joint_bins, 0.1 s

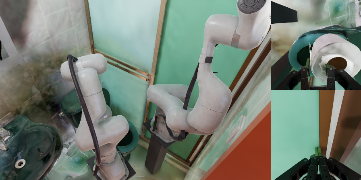R joints -34 -78 -13 -102 -50 95 10, -208 -474 832, 6 -94 -35, -100 -6 0, 0. L joints -11 41 -14 -155 -23 193 -93, 286 94 -125, -7 -3 -100, 99 7 -8, 40. Camera -431 428 1137, 51 -46 -73, -63 -78 5

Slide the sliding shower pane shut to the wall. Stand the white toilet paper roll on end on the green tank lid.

128 128 128 128 128 128 128 0 128 128 128 128 128 128 128 51
